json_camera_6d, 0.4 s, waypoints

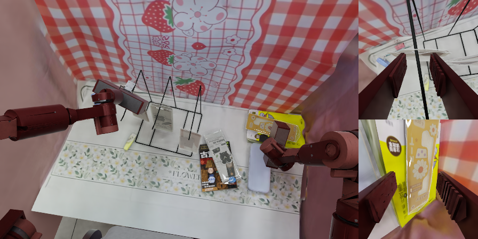R 382 64 1140, 15 -25 96, 18 -94 -28, 47. L -177 -84 998, 7 -9 99, 89 45 -3, 29. Camera 1146, 0 -41 -91
{"right": {"position": [0.382, 0.064, 1.140], "rotation": [-0.972, -0.213, 0.099, 0.179, -0.944, -0.279], "gripper": 0.047}, "left": {"position": [-0.177, -0.084, 0.998], "rotation": [0.448, -0.887, -0.112, 0.891, 0.454, -0.025], "gripper": 0.029}}

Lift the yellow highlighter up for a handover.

{"right": {"position": [0.382, 0.064, 1.140], "rotation": [-0.972, -0.213, 0.099, 0.179, -0.944, -0.279], "gripper": 0.048}, "left": {"position": [-0.176, -0.090, 0.996], "rotation": [0.447, -0.888, -0.111, 0.892, 0.452, -0.027], "gripper": 0.048}}
